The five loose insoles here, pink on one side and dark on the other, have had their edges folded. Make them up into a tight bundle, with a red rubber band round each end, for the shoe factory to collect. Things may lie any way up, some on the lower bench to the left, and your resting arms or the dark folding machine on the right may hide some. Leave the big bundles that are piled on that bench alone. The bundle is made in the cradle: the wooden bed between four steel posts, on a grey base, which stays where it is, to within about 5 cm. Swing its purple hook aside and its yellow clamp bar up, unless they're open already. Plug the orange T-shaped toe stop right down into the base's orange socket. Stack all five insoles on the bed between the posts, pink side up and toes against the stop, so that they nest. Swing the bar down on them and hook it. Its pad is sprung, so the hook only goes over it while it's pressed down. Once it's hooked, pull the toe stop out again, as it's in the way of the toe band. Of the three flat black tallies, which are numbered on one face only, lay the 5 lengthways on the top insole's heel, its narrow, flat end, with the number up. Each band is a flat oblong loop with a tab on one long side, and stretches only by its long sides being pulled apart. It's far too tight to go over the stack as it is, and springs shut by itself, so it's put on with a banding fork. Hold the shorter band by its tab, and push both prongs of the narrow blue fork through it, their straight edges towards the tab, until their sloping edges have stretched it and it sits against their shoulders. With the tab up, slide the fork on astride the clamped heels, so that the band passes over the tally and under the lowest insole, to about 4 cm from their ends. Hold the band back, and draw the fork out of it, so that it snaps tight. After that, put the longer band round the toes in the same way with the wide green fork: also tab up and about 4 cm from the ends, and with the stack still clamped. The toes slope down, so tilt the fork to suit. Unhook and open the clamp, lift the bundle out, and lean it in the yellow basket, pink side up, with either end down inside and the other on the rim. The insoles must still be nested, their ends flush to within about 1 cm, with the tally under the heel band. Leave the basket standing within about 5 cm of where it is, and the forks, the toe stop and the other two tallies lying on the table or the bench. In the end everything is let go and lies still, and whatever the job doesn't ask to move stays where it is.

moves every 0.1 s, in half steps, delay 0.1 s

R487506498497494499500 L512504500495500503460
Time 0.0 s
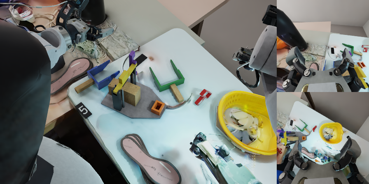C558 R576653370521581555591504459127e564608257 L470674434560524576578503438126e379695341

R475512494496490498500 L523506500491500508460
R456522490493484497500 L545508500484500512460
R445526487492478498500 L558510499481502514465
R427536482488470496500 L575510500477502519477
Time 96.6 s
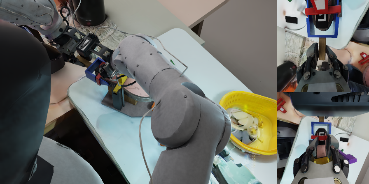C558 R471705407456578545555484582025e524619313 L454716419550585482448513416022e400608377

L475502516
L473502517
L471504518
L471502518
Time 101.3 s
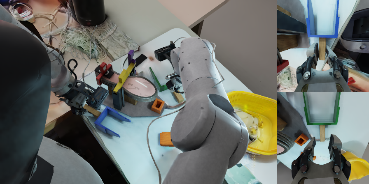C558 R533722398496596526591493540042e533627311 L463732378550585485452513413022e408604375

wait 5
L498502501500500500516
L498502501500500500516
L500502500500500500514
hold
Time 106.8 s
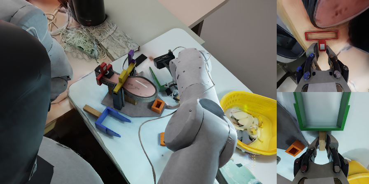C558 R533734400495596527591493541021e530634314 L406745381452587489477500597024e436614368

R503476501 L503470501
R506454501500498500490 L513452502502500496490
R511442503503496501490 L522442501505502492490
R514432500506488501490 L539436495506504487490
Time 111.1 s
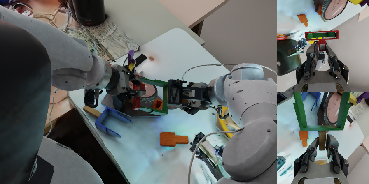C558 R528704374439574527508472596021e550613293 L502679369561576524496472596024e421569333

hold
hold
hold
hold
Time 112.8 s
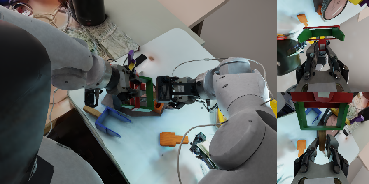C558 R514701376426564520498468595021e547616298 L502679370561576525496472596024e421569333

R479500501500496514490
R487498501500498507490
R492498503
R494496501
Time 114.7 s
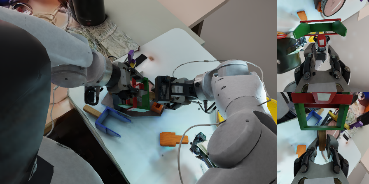C558 R511700375421558518498469595021e547619300 L503674368560576525496472596038e418567330

R528496504498502497490 L502488499493492500500
R533502508498504497490 L502500503485482498500
R547512511494508494490 L501512509476470499500
R558516511490510492490 L500518512468462498500
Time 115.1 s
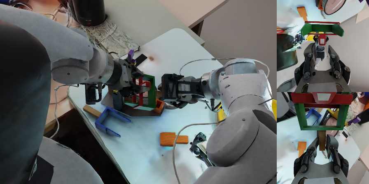C558 R516699376422560518500470595021e546619300 L503672368559577525487479597038e416567330

R576526512487516487490 L501518513463456497500
R582532510485522483490 L501520516460450496500
R573538504483532480490 L502520515458448498500
R563538499483540480490e492472495 L502522515458450498500
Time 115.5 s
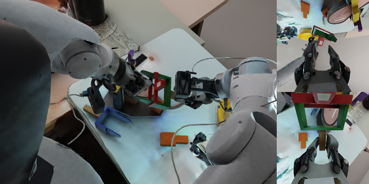C558 R532705378433570523513481597021e546620300 L503676372551583522450508586038e416570338

R542536488483542484490e485454491 L502520515459450495500
R531538481484542482490 L501522516457448496500
R512532478487532487490 L502522515458448498500
R502522480489524490490 L503522517458450498500e505524535
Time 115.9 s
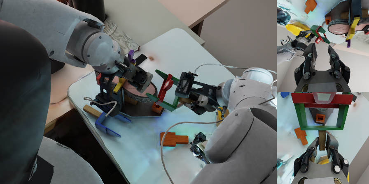C558 R538712377447578533537487592021e545615299 L503679375547587516426529561038e416574346

R501528494494510494490 L502520515457450496500
R500536504495498496490 L498520520458448498500
R501550516498490497490 L498522520458448498500
R499554524499482498490 L502522518458448498500
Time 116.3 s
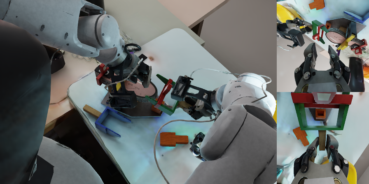C558 R538719376452582531540489591021e543617301 L504683378545589505411544513038e417579353

R498546523500484500490 L503522520460448496500
R501536521500488500490 L503522520460448496500
R502518511500494500490 L500522519458448498500
R503506508 L500522519460448496500
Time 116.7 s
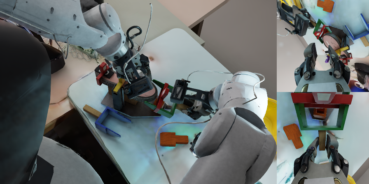C558 R538726379449582526532490594021e542626306 L504687381546589496416542466038e416585360

R502500503 L499522522460448496500
Re486498508 L498524520458448498500
Re485498509 L498524523458448498500
R504502500 L497524521460448496500
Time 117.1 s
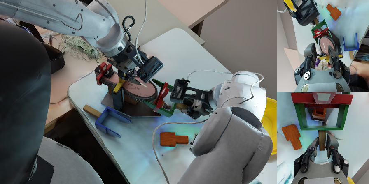C558 R537726380448581527532490594021e542627306 L505690385551586490434530431038e415590365

R506500501 L497522518463452497500
L497520518466456498500
L498516515474468500500
L497514511481476500500
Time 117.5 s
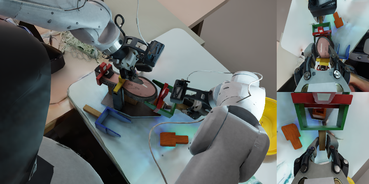C558 R538726380449582526532490594021e541627307 L505693388557581486462511408038e413595369

L499508506490488499500
L497506502
L497504502
hold
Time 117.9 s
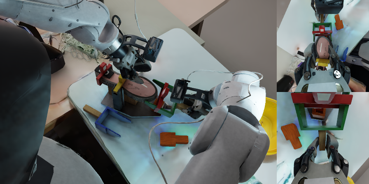C558 R538726380449582526532489594021e541627307 L505695389558580485469505405038e413596370

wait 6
R497498499
R494498499501498497490
R490498499
R489496502
R489494502
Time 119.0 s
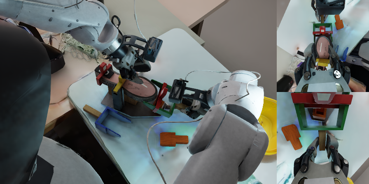C558 R537726380450582526531489594021e540626307 L505695389558580485469505405038e413596370

R489492502
R489490502
R490490504
R489492505e484492508
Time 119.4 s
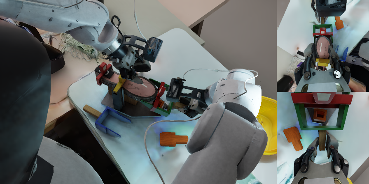C558 R535725380450582526531489594021e539624307 L505695389558580485469505405038e413596370

R486494504e482492509
R491498501
R493498500 L502504499
R489496502 L503508498
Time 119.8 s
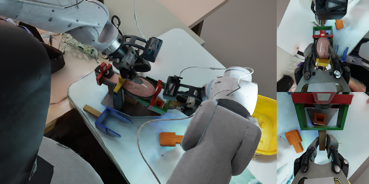C558 R532724381449582526531489594021e536623309 L505695389558580485469505405038e413597370

R489496502 L505508497
R490494504 L508508497
R489496505 L508510497
R486496504 L508512495
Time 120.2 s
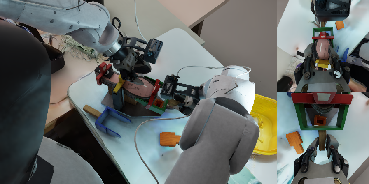C558 R530723382450582526531489594021e535622309 L505697389558580485469505405038e414598370

R487496501 L508512495
R488494503 L510512496
R489494505 L510512496
R488496503 L510512496
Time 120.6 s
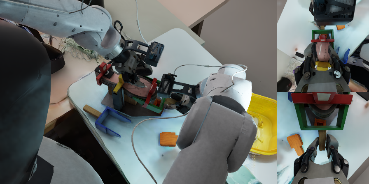C558 R528722383450582526531489594021e534621309 L507700389558580485469505405038e415599371

R487496501e484494505 L508512495
R488496503e484494505 L508512495
R491496501 L508512495
R494496501 L511512495
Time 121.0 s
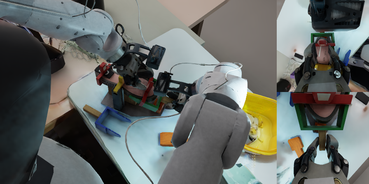C558 R525722383449582526531489594021e532621310 L507702388558580485469505405038e417601371

R496496500 L508508497
L505502497
L503498498
L503498498
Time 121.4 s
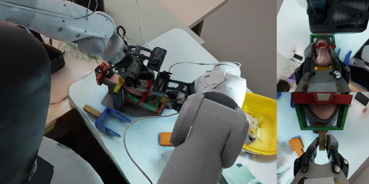C558 R525721383450582526531489594021e531620310 L508704388558580485469505405038e418602372

L503498498
L503498498
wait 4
L503500501
L503502501
L502502499502498499462
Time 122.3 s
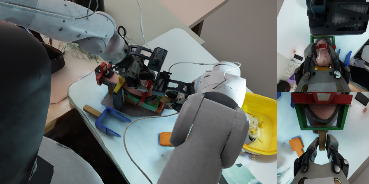C558 R525721383450582526531489594021e531620310 L509703387558580485469505405038e418602371

L499502498500498500462
L499502498500500500475
L498500501500500500476
R506502499 L498500501500500500476
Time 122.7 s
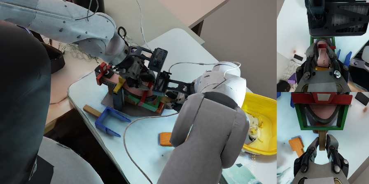C558 R525721383450583526531489594021e531620310 L509704387558580486469506405025e418602371

R515506498 L498500501500500500476
R523508495
R526510493
R528510492
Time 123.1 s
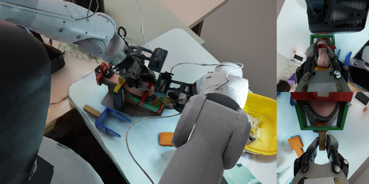C558 R526722383449582526530489595021e532621310 L509704387559580486469506405025e418602371

R528510492
R530512491
R533512489
R536514490
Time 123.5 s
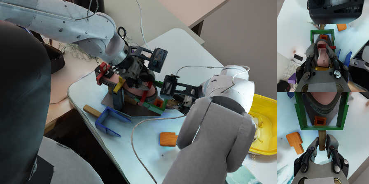C558 R531723382449582526531489595021e535623309 L509704387558580486469506405025e418602371

R540516489
R538516488
R531514490
R520508495
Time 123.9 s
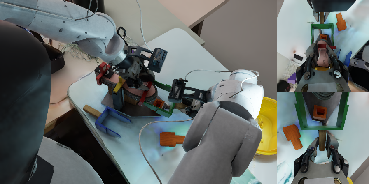C558 R538726380449582526531489595021e538625308 L509704387558580486469506405025e418602371

R511504498
R504502500
R503504498
R503504498
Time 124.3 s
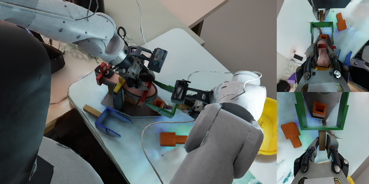C558 R539726380450582526531489594021e538626308 L509704387558580486469506405025e418602371

R503502498
R503502498
R503502498
R503502498
R503502498
R503502498
R503502498
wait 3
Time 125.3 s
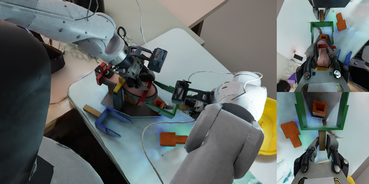C558 R539726379450582526531489594021e539626308 L509704387558580486469506405025e418602371

hold
L500500500500500500518
L500500500500500500518
R502486499 L500500500500500500515
R504472500
R507460500 L496490500
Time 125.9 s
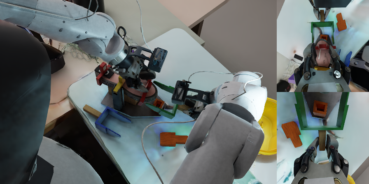C558 R539724379450582526531489595021e539625308 L509704387558580486469506405041e418601371

R507460500 L493478500
R504476500 L488460503
R503490501 L483452503
L486456504
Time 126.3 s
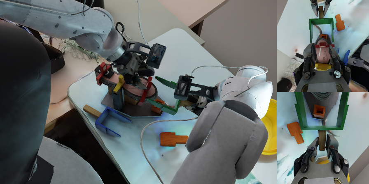C558 R540719379450582526531489594021e538622307 L507698388558580486469506405041e416599370

L488466503
R513496499498508501490 L491484501
R527494498497514499490e496494500 L496496500
R542492500493524497490e494490499 L495502503496490505518
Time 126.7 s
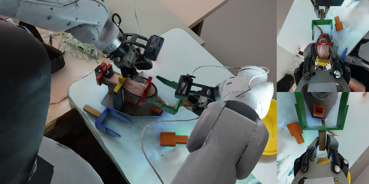C558 R542719379450582528534489593021e539622307 L506692388559580486469506405041e412595369

R549492503491530496490 L496500509495480508518
R536498516491536494490 L499496517496470512512
R521506527491538494490 L500494519493462516500
R489516540488540491490 L501492525491452520500
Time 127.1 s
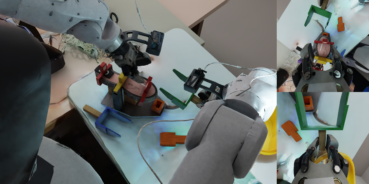C558 R550718381460585534556493583021e537620307 L505692391555583492487500401059e414593367

R472524550484542489490 L504490528489446521500
R446522557482538486490e446506527 L505488527491444520500
R439516561481538481490e459510521 L504488528491444520500
R434500560488530489490 L504488528489446521500
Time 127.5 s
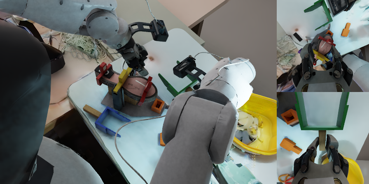C558 R546723391479592534578495562021e527621312 L505690397543590505528493404059e419591364

R433496551493520493490 L506488529489446521500
R463512532496512493490 L506490529489444521500
R470526521497506495490e503530508 L506490529489444521500
R485540509e515534505 L506492529491446520500
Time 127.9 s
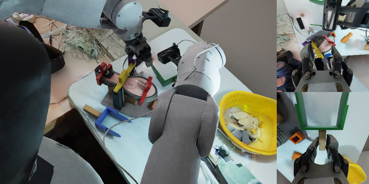C558 R537725400492595530586492550021e522625315 L505687404521597511569493428059e428594362

R485540507 L507492526493448519500
R494538501 L507500522492458514500
R498536501 L505506520493468511500
R501520502 L501518513495480508500
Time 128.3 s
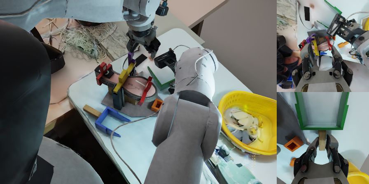C558 R535732400490595530586493550021e523630316 L505686407508599511587498450059e436600361

R500508500 L503526508499490503500
Re512502497 L500520500
Re512502497 L502508499
R496498500 L502502499
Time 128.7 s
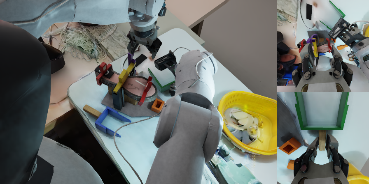C558 R535733401491595531586492550021e524632316 L505689409505599510590499457059e439604362

R496500500
L499504498
L499504498
L499504498
L499504498
L499504498
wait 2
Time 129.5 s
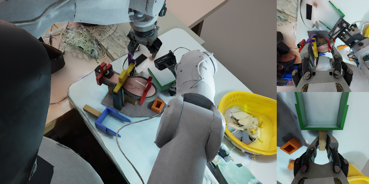C558 R535733401491595530586493550021e525632316 L505689409505599510590499457059e439604362

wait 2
R500500500500500500517
R500500500500500500517
R500500500500500500514
hold
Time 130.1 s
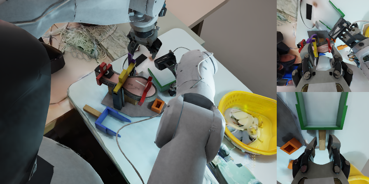C558 R535733401491595530586492550037e525632316 L505689409505599510590500457059e439604362

R506490491
R513482483
R524466471
R531456462500496500500e528442473
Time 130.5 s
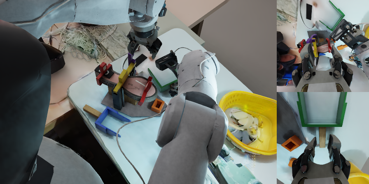C558 R536730398490595531586493550037e527627314 L505689409505599510590500457059e439604362

R535442457500486500500e532438468 L500514500
R527434460501478502500 L497528499
R524432464500474500500 L496536498
R529436463500474500500 L494534499
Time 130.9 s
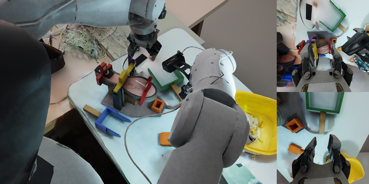C558 R541720390486595529580493560037e531617309 L505693409505599510590500456059e439605362

R525450473500480500500 L485522507
R520462478500486500500e526478474 L476510510
R508480490502492499500e523490481 L472502515
R499492498 L470500516
